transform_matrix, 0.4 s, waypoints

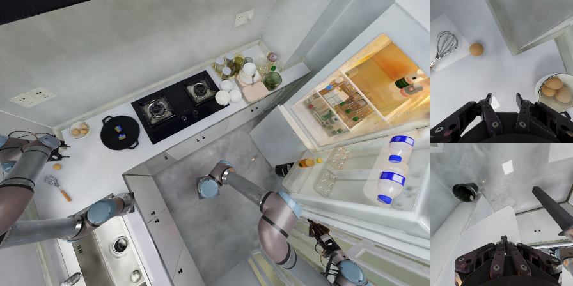R -309 -895 215, 72 -2 -70, 3 100 1, 1. L 416 600 106, 2 -17 -99, 99 -14 4, 62. Camera 69 -279 1114, 23 -13 -96, -19 -98 8
right matrix: -0.698 0.032 0.716 -0.309 0.026 0.999 -0.019 -0.895 -0.716 0.005 -0.698 0.215; gripper: 0.001
left matrix: 0.141 0.990 0.017 0.416 0.977 -0.136 -0.165 0.600 -0.161 0.039 -0.986 0.106; gripper: 0.062

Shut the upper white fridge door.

right matrix: -0.680 0.007 0.733 -0.285 0.005 1.000 -0.004 -0.909 -0.733 0.001 -0.680 0.214; gripper: 0.000
left matrix: 0.260 0.966 0.003 0.344 0.966 -0.260 0.007 0.739 0.008 0.001 -1.000 0.086
